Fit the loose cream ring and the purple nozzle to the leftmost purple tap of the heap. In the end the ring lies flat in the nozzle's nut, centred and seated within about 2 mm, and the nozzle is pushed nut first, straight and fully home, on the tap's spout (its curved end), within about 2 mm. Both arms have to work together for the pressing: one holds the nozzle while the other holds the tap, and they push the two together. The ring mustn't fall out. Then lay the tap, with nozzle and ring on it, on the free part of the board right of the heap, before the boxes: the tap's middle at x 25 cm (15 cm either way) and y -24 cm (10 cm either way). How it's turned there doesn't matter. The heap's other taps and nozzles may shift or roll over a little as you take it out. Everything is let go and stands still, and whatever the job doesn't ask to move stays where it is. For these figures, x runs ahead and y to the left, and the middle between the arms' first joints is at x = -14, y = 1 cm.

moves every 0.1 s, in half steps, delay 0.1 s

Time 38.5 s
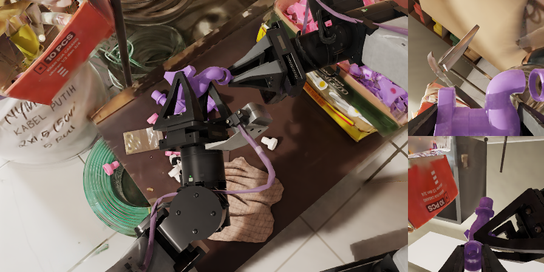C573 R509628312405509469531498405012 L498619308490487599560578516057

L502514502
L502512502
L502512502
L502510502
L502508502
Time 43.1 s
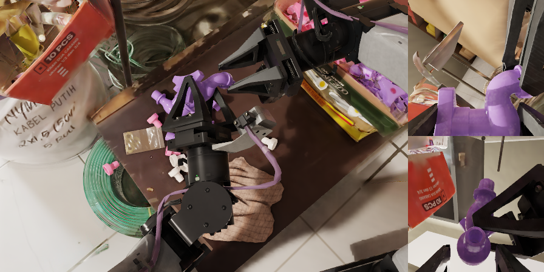C573 R509627313405508469531499405034 L501624309492491599558581512057

R568478535510524497500 L492486499505498495490
R555478525510520497500 L492490499
R553474525515520494500 L498502502494500497490
R553474529517520492500 L501514504486504496490
R545480526515518492500 L503518504484504498490
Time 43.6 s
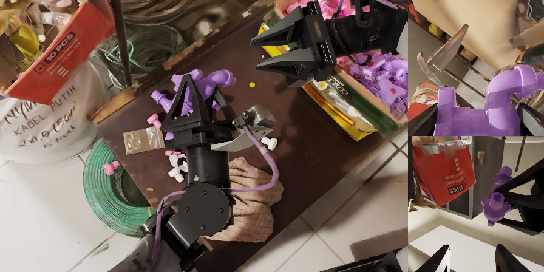C573 R522621321402509484516505401034 L500623308492491599561579512057

R554472533521522491500 L511534509474510499490
R558466534524524489500 L520550515464516499490
R549468528522520489500 L520548515466514500490
R549468528522520489500 L522552519462516497490
R547472526520520488500 L524562519456518496490
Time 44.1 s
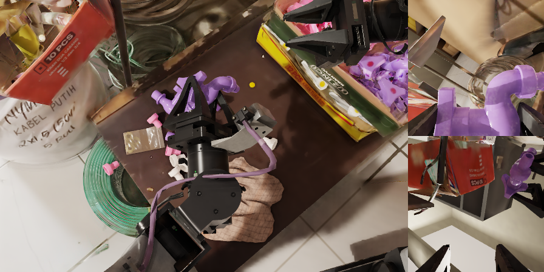C573 R532615327401512498504514401034 L503631310499509600562578494057

R546478522518518488500 L526572521448522497490
R542478519518518488500 L526576519444524497490
R525486511513512490500 L526582515442524497490
R512494503509508491500 L529590512440524496490
R506500503507504491500 L533602512438524498490
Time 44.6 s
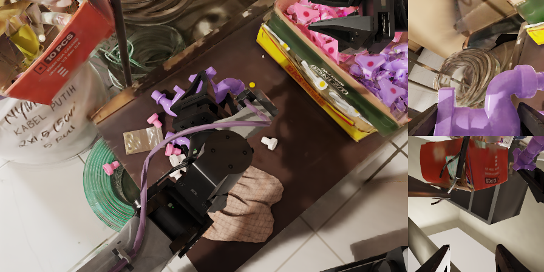C573 R537611330401514505497519402034 L508638315513535593563569465057

R506502503507504491500 L537616513433524502490
R506502503507504493500 L541626511431524503490
R505506505505504493500 L543626508431524503490
R506506503505504495500 L550620506433524502490
R504504502505504495500 L554618507435524502490
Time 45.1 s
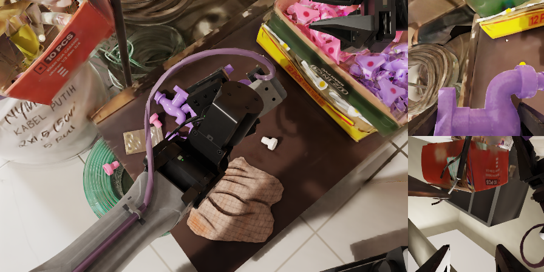C573 R538611330402516507497521402034 L518652322526561575558552437057

L538598499447518503490
L537598495449518504490
L539600495447518505490
R500506498 L538590501453514504490
R500506500 L527602493455512504490
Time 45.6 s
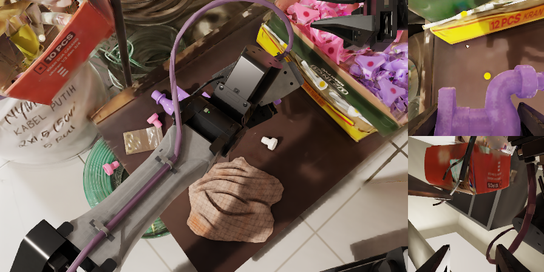C573 R538611330402518508496523403034 L529662327535575557552535422057

L510608481457510507490
L508602483463510507490
L504592486467508506490
L500574484473506507490
L494564483479504505490
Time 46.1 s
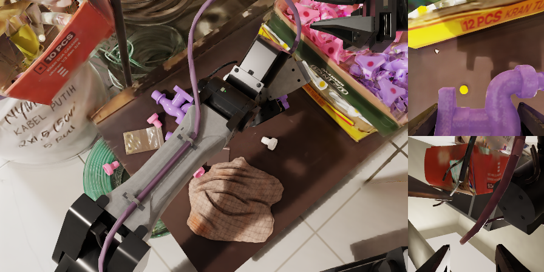C573 R538611330402518508496523403034 L533673327537581545548525416057

L490560483483502506490
L488560482485502506490
L488566484485500506490
L488570484485500506490
L489568489487500504490
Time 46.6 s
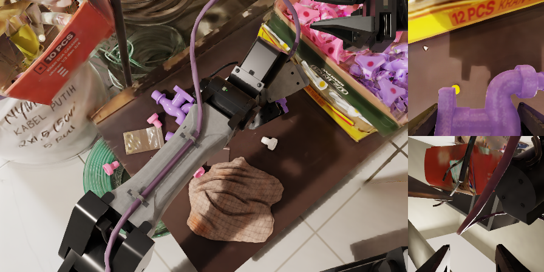C573 R538611330402518508496523403034 L532675326537582543547523415057

L491570489487500504490
L491566489487500504490
L491558491489500505490
L489552489489500505490
L489550489489500505490
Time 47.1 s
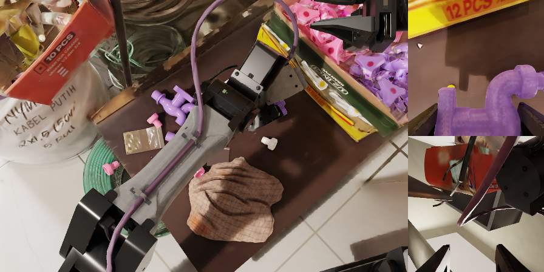C573 R538611330402518508496523403034 L532678326537583543547523415057

L489548489487500504490
L491544491489500505490
L491540491489500505490
L493528493492500503490
L495510495
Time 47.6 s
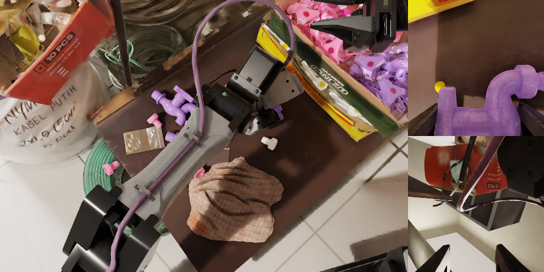C573 R538611330402518508496523403034 L532684325535585540547521414057

hold
hold
hold
hold
hold
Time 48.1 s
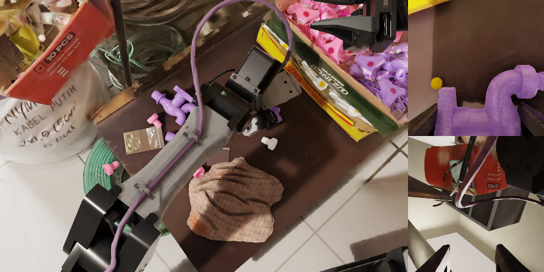C573 R538611330402518508496523403034 L531684325535585538547519414057

hold
hold
L502500500502500500516
L502500500502500500516
L502500500502500500515
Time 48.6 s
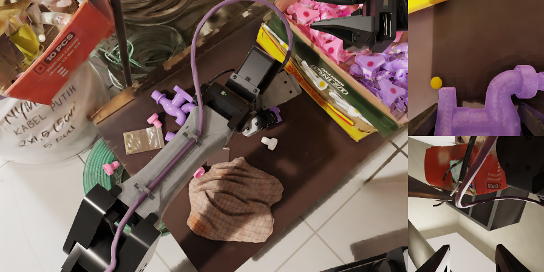C573 R538611330402518508496523403034 L531684325535585538547519414072

hold
hold
hold
L495482493
L488466486
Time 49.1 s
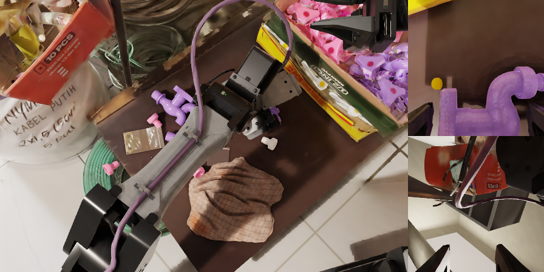C573 R538611330402518508496523403034 L531685325535586538547519414072

L472432470
L465386459
L463366459506502497500
L468358468509502493500
L471388472507502495500
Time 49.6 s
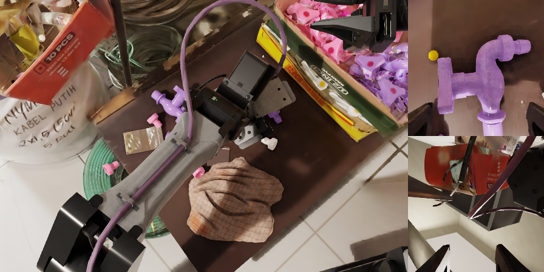C573 R538611330402518508496523403034 L526673318535586538547519414072

L471424472
L477458477
L482472482
L487472488
L491468491
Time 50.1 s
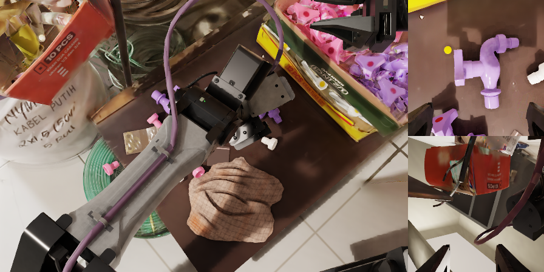C573 R538611330402518508496523403034 L523667315535586538547519414072

L493466493
L493468495
L496474498
L498490498
hold
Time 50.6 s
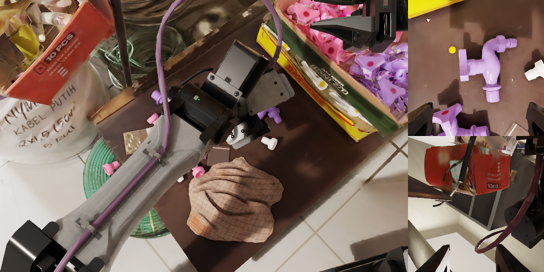C573 R538611330402517508496523403034 L522662315536585539547520414072

L500508498
L500508498
L502506500
L502506500
L502504500
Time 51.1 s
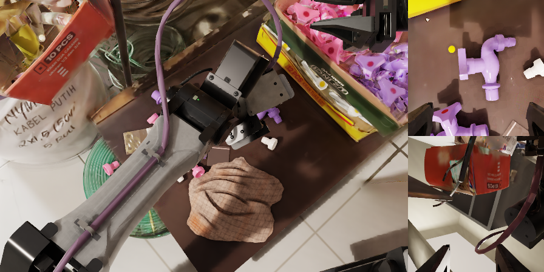C573 R538611330402517508496523403034 L522662314536585538546519414072

L502504500
L502504500
L502504500
L502504500
L502504500
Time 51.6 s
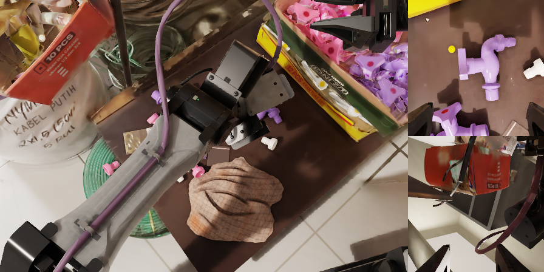C573 R538611330402517508496523403034 L522662314536585538546519414072

L502504500
L502504500
L502504502
hold
hold
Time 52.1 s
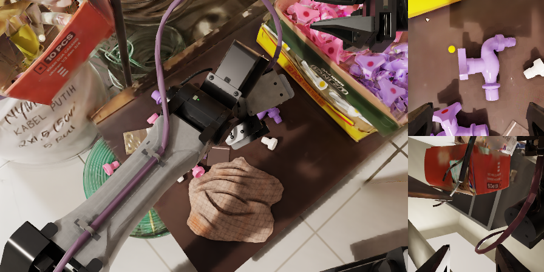C573 R538611330402517508496523403034 L522662314536585538546519414072

done
